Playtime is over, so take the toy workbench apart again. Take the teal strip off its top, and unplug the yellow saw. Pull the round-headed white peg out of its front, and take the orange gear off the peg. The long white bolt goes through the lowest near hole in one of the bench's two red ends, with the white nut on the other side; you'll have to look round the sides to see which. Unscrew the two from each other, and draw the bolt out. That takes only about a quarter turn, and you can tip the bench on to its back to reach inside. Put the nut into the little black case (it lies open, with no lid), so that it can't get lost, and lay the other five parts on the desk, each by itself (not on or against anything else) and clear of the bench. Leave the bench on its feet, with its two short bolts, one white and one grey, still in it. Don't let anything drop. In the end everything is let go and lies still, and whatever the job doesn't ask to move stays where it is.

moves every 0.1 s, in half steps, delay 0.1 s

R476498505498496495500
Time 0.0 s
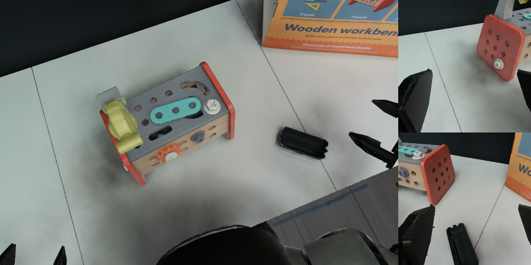C573 R574634300425526561564505576080e583630234 L431635244505523597600496495080e468645189

R451498510495494491500
R406496520490488483490
R377496525488482478490e515478521
R354496524486476475487e519472549
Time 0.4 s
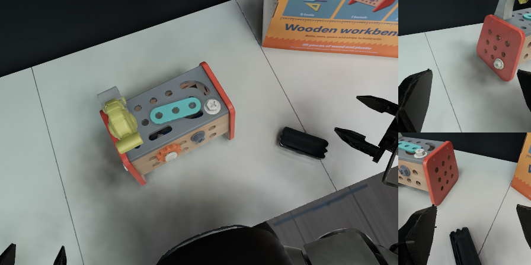C573 R565633303425534557561503579074e583629236 L431635244505523597600496495080e468645189

R348498524486474477492
R345504519486470481491
R349510514486466481494
R352520507486456486493
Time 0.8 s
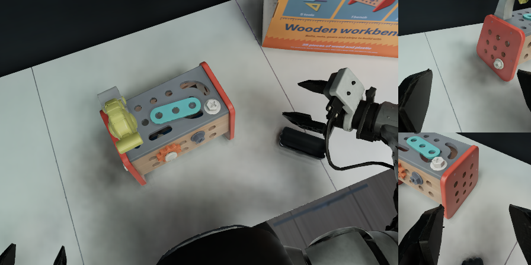C573 R538631309422547542547498588061e585624250 L431635244505523597600496495080e468645189

R354524503487450488500
R356532499487440495500
R356536497490434498500
R368540496494432500500
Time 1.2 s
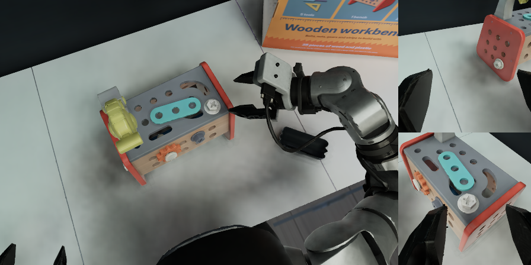C573 R514631310416551517520499598055e578621269 L431635244505523597600496495080e468645189

R377542495497430501500
R409534495499444502500
R435526499501458503500
R471512501504478502500
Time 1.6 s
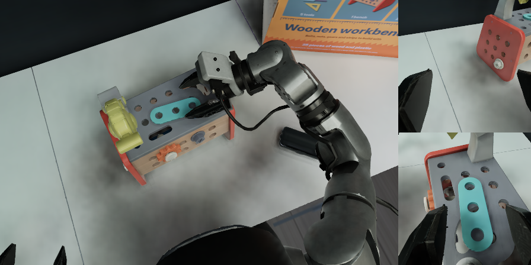C573 R491636309414548480479503598055e559622283 L431635244505523597600496495080e468645189

R486500503504490500500
R495492502504496500500
R492488503
R492486503
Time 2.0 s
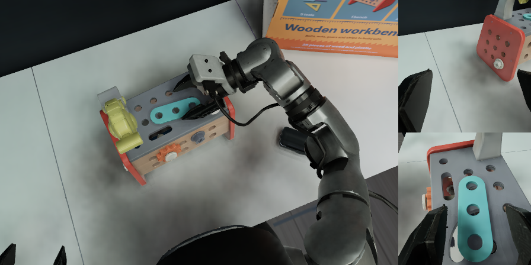C573 R489639308417548473471504596055e554622284 L431635244505523597600496495080e468645189

R490484503506498502500
R493490501
R496492500
R497496501
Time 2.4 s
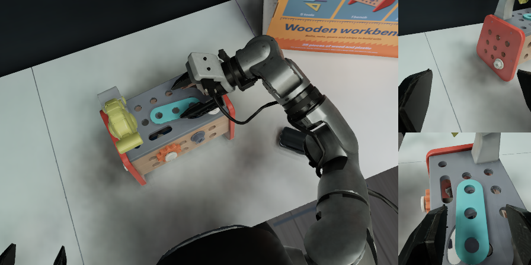C573 R488638309416548473470502595055e554621285 L431635244505523597600496495080e468645189

hold
hold
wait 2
R500516496505500487500
R497532490510500471500
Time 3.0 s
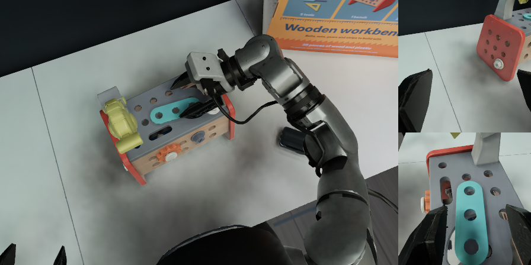C573 R488638309416548473470501595055e554621285 L431635244505523597600496495080e468645189

R496542490509500473500
R494544493506502481500
R497530497501502492495
R500518496500500496495
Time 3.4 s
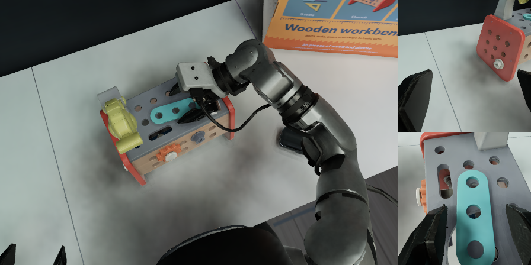C573 R486643307423559475470500595054e553621285 L431635244505523597600496495080e468645189

R503510499499500497495
R503508499
R503506499
R503506499
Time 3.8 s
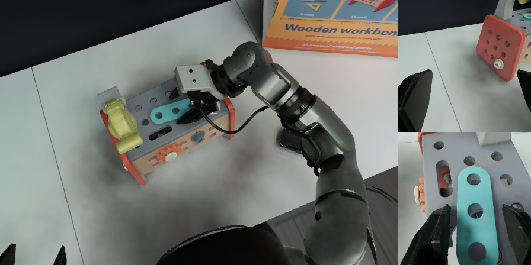C573 R486644307424560475470501595049e552621285 L431635244505523597600496495080e468645189

R502504501500500500474
R500504500500500500474
R503504499498500499485
R501504498498500499489
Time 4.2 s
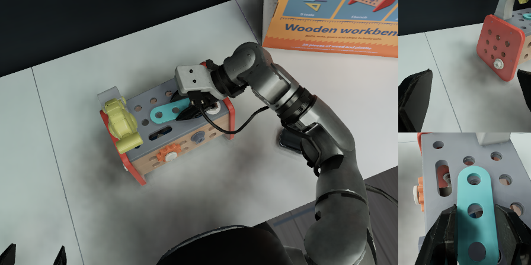C573 R486645307424560476470500595035e552621285 L431635244505523597600496495080e468645189

R501504498498500499489
R501504498500500500489
R500502500
R500502500
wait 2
R500476500497500507490
R500450500493500517490
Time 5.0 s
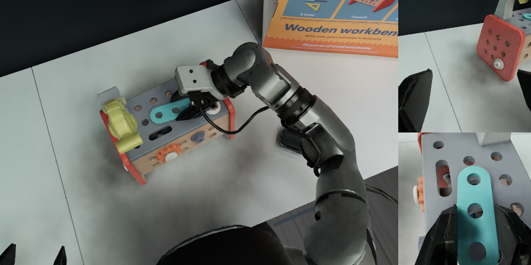C573 R486645307424560476470500595035e553621285 L431635244505523597600496496080e468645189

R511432509493510527490
R520420519495518533490
R552444547501544529490
R580462569505564526490
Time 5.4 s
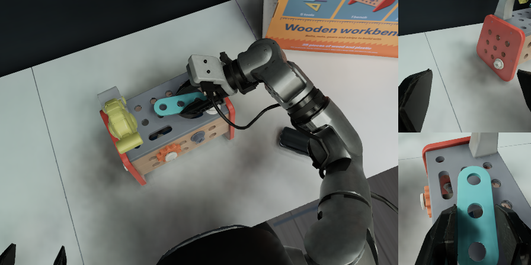C573 R489639309418552478475502597035e556622284 L431635244505523597600496496080e468645189

R604476588508582523490
R610470597512588524490
R612478600513590521490
R616488602512590518490
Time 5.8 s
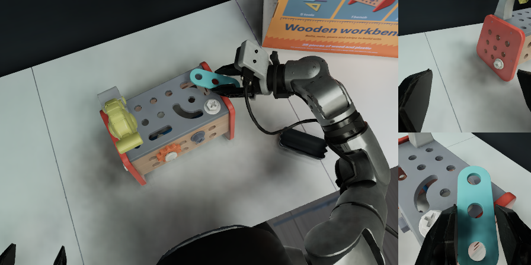C573 R506640321412544517520502598035e568627274 L431635244505523597600496496080e468645189

R601528587506576507490
R585566572499564497490
R555608546492538484490
R532630526486520477490
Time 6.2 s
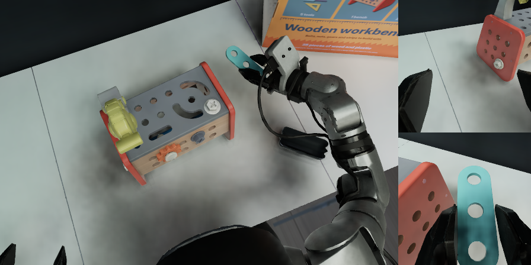C573 R523646335428541556563503578035e570633267 L431635244505523597600496496080e468645189

R513638512483506473490
R502634505483500473490
R501606503487498479490
R502584501492498484490
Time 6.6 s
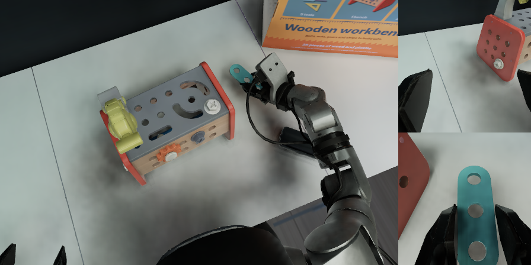C573 R528670338440556558571503571035e565636268 L431635244505523597600496496080e468645189

R501556503499498491490
R498542504
R498520506
R498504506
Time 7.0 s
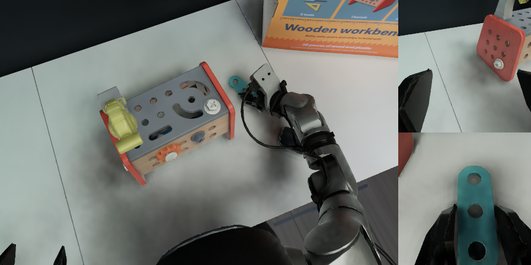C573 R528684338444562555571501570035e560637270 L431635244505523597600496496080e468645189

hold
hold
hold
R498502499499498497515
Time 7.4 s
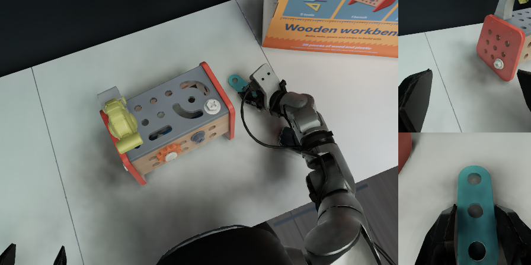C573 R528684339444561556571500571035e559637271 L431635244505523597600496496080e468645189

R498500499499498497515
R501500498498500499511
Le502486479
R503474499 Le504482476
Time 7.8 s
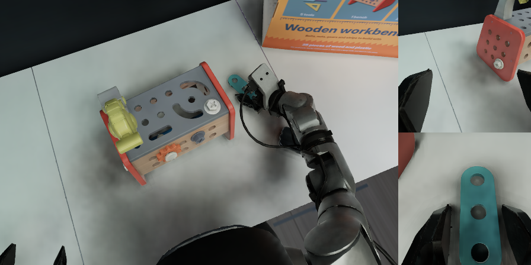C573 R527684338443562555570501572048e559637271 L431635244505524597600496496080e468645188

R503448499500498500500 L504498502
R494396498502488505500 L501494503
R478350500507476514500
R473332491506464518506 L514500525497506501490
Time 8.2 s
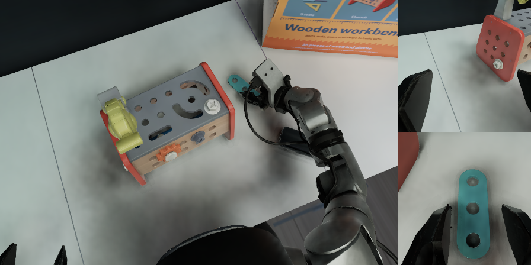C573 R529675338444564552568499574048e564634270 L432635244506523597600496495080e468643186

R469332481505454519506 L527502550492512503490e480492496
R456332476505448524507 L548504578490522504480e462494508
R446336467505442524505 L558506591488526504485
R416370453505438526507 L560510596488526502478
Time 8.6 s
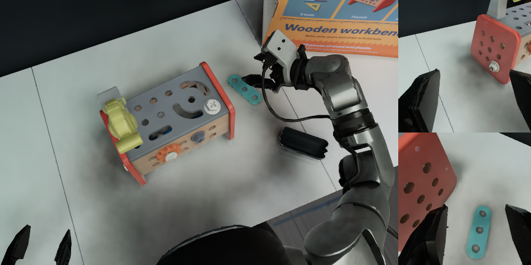C573 R526652336429559539550502587055e570626274 L435635251511527596599499489065e465643186

R392402441504436523505 L562512597486526503485
R370448432502440522506 L561514594486526503478
R362472431505444519500 L559518593483526504485
R357490433505448519500 L560520591484526502478
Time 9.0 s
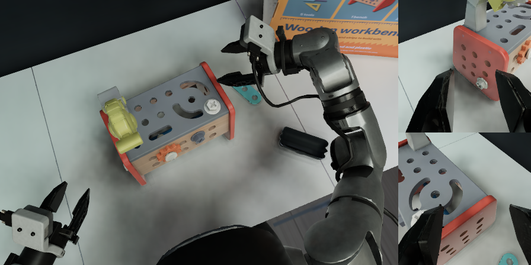C573 R509634327413549511515506599063e564620281 L445634269526532591596501473038e454643196

R357492437508448518500 L555522592481524503485
R368498448507452516500 L546522577482520501485
R378502454507456514500 L538522565483516504492
R408504467507466509500 L520520536488508502500
